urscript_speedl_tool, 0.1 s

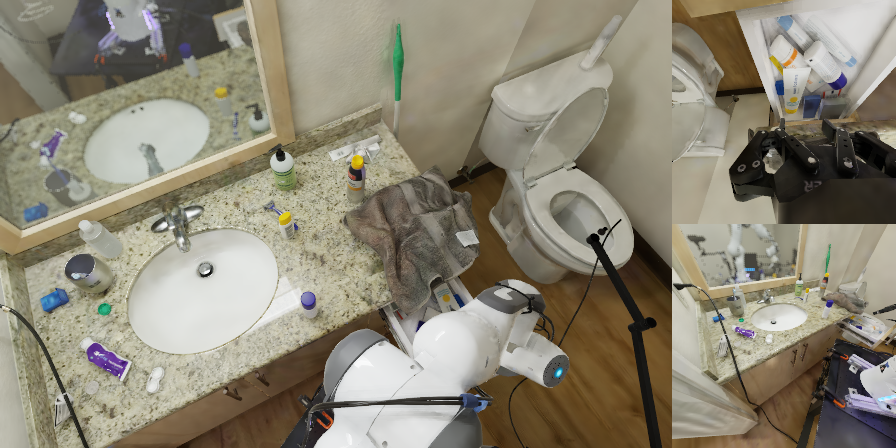R 335 1124 323, -22 78 58, -94 -2 -34, 65. Camera 1143, -1 89 46, 100 1 0

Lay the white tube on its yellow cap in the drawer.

speedl(in_tool([-0.233, 0.121, -0.047, -0.06, -0.23, -0.38]), a=5)
rq_move(69)
